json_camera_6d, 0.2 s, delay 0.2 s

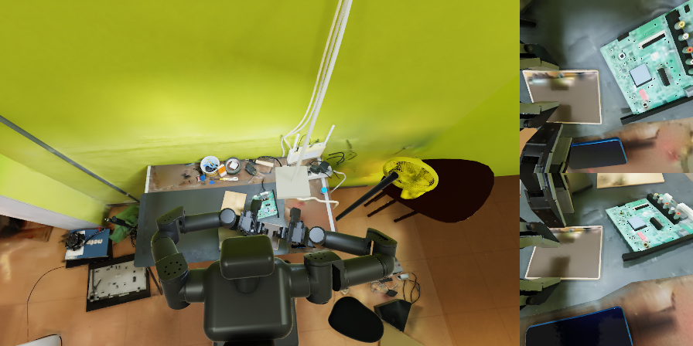R 98 333 1268, -37 29 88, 90 33 27, 42. L 12 316 1277, 36 44 82, 91 4 -41, 43. Camera 1352, 1 -40 -92
{"right": {"position": [0.098, 0.333, 1.268], "rotation": [0.213, -0.897, 0.388, 0.903, 0.332, 0.274], "gripper": 0.042}, "left": {"position": [0.012, 0.316, 1.277], "rotation": [0.216, -0.896, 0.389, 0.909, 0.040, -0.414], "gripper": 0.043}}

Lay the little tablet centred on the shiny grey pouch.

{"right": {"position": [0.100, 0.343, 1.289], "rotation": [0.213, -0.896, 0.390, 0.904, 0.332, 0.268], "gripper": 0.042}, "left": {"position": [0.011, 0.326, 1.297], "rotation": [0.217, -0.893, 0.394, 0.906, 0.034, -0.422], "gripper": 0.042}}
